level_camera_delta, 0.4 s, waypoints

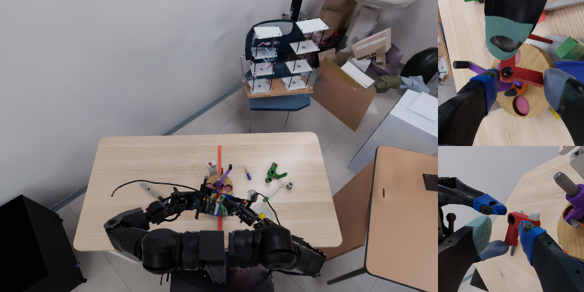R -4 1025 379, -76 1 65, 42 77 48, 27. L -36 1034 380, 67 67 33, -25 62 -74, 36. Camera 1224, -2 86 52, 100 2 0

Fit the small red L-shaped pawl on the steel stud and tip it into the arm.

R514496488499500496501 L501498498497497492488
